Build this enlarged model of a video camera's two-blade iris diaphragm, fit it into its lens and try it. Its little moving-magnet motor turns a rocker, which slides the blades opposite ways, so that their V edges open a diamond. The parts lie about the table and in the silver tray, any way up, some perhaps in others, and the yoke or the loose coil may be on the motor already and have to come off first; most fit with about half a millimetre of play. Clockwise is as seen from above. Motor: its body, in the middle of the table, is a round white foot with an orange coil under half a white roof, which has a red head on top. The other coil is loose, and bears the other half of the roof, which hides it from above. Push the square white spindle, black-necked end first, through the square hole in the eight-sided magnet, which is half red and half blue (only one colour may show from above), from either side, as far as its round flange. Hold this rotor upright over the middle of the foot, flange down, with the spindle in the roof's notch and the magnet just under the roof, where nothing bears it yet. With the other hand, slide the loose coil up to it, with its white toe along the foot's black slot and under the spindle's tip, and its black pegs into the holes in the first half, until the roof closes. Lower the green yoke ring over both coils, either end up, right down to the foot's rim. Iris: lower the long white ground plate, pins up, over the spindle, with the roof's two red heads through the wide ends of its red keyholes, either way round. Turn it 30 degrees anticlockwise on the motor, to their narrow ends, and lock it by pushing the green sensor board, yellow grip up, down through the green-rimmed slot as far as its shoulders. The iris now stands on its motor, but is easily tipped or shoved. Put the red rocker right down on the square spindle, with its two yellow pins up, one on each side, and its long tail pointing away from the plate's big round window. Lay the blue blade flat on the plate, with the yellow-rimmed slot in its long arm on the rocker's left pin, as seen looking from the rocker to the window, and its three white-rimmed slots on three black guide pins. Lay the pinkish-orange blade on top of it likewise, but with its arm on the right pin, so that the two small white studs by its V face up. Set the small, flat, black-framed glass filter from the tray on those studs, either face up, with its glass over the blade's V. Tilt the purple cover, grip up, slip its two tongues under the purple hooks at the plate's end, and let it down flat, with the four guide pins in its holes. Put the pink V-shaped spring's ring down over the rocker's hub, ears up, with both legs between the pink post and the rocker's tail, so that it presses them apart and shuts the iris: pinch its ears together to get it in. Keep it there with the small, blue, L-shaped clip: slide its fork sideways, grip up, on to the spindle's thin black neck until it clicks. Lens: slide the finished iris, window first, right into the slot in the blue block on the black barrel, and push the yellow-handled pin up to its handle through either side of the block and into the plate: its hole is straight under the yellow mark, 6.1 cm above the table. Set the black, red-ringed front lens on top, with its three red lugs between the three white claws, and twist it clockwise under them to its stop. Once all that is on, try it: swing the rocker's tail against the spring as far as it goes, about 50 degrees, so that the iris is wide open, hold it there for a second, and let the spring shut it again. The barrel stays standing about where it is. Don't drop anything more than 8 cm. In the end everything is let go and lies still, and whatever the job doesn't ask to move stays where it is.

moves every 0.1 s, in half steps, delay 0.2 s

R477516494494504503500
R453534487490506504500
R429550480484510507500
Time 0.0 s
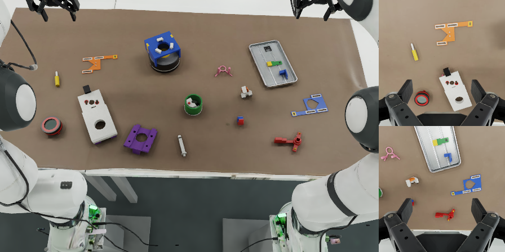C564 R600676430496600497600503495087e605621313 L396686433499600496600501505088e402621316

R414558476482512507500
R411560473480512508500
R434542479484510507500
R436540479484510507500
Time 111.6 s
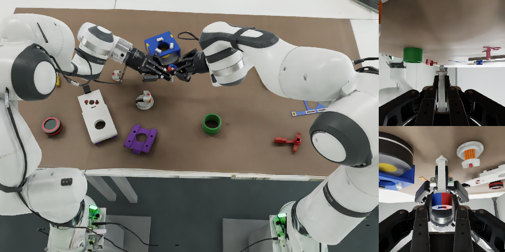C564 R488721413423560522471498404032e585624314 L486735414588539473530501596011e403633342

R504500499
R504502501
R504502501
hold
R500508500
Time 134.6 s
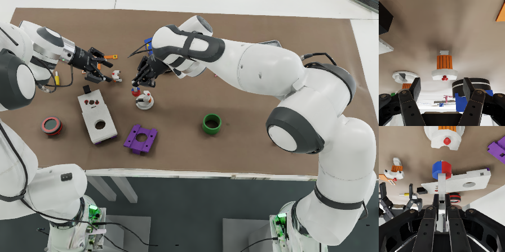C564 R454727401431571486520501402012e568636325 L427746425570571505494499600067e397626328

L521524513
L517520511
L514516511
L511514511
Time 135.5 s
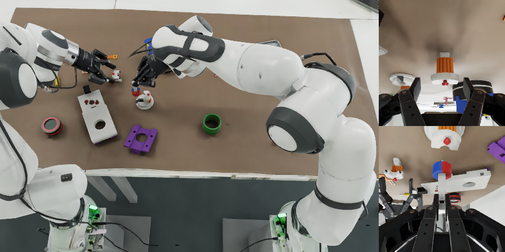C564 R454727401431571486520501402012e568636325 L430749425570571505494499600067e397626330

L499498510
L496496507
L496498501
hold
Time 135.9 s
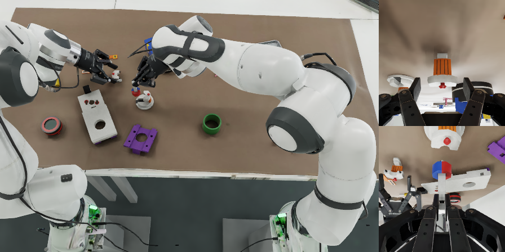C564 R454727401431571486520501402012e568636325 L431750427570571505494499600067e397627332

hold
L501498496
L501498496
L501498496
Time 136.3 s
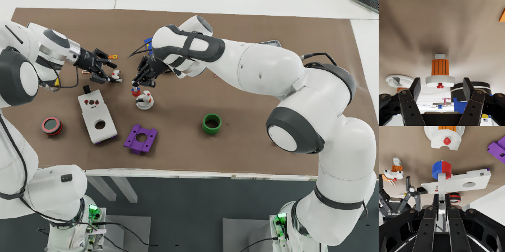C564 R454727401431571486520501402012e568636325 L430749427570571505494499600067e397627332

L501498496
L500498497
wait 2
L500498497497502500460
L500498497499502501460
L500500500499502501460
L499500501499500501460
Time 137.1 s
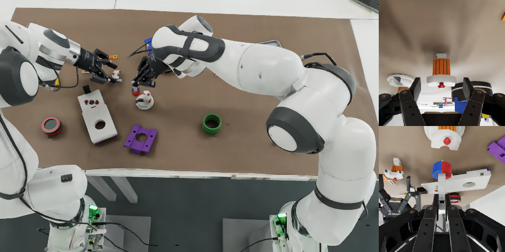C564 R454727401431571486520501402012e568636325 L431749427571570504494500600059e397627332

L497500500499500501460
L497500500499500501460
L497500500499500501460
hold
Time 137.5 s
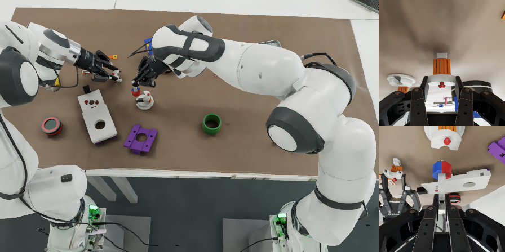C564 R454727401431571486520501402012e568636325 L431749427571570504494500600043e397627332

hold
hold
hold
hold
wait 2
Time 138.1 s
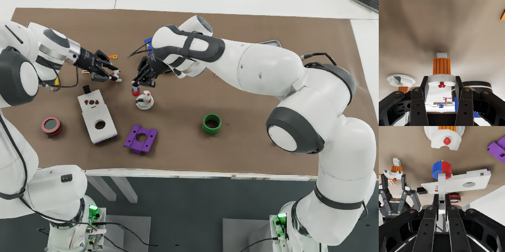C564 R454727401431571486520501402012e568636325 L430749427571571504494500600043e397627332

hold
R500514500
R500528500
R500540500
R500550500
R500548500
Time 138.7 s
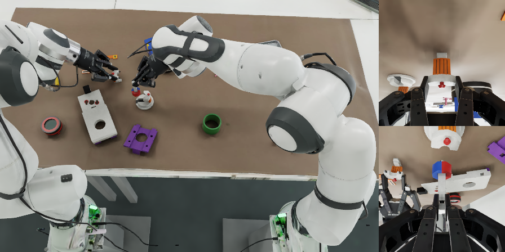C564 R454728401431571486520501402012e567636325 L430749427570571504494500600043e397627332

R499544501
R497536503
R499532504
R499524504
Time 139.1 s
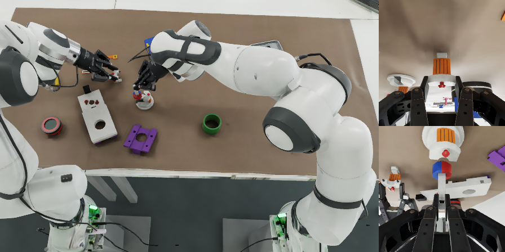C564 R454733401432572486520500402012e566637326 L430749427570571504494500600043e397627332

R497522503
R497522503
R497522503
R497524503
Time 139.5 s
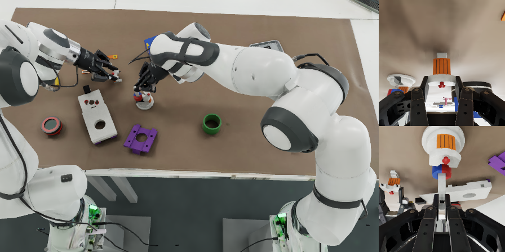C564 R454735401433573486520500402012e565638327 L430749427570571504494500600043e397627332

R499520504
R499518504
R497514503
R497512503
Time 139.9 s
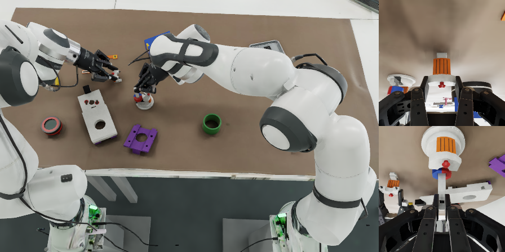C564 R454737401433573486520500402012e565639327 L430749427570571504494500600043e397627332

R497510503
R497510503
R500512503
R500510503
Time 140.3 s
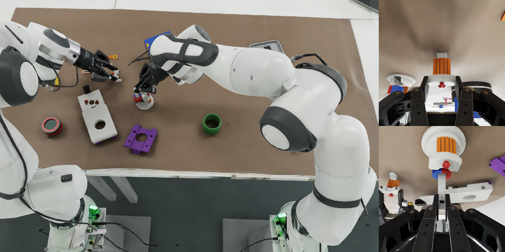C564 R454737401432572486520501402012e565639327 L430749427570571504494500600043e397627332

R500504500
hold
R499496499
R499496499
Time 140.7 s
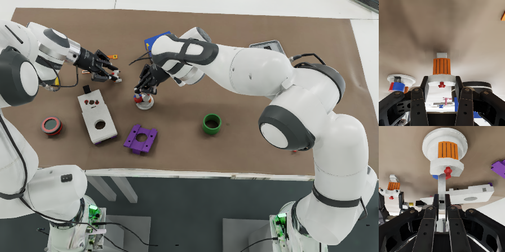C564 R454739401431571486520501402012e565640328 L430749427570571504494500600043e397627332

R500496500
R500496500
R500496500
R500496500
R500496500
R500496500
R501496499
R504496499500498500490
R507496499
R510496499
R513498499
R516498499
R518500496
R520500494
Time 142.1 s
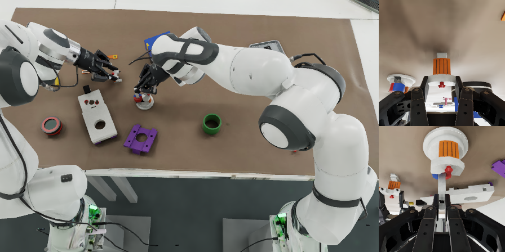C564 R454739401431571486520501402012e565640328 L430749427570571504494500600043e397627332

R523500492
R524500490
R524498490
R524498490
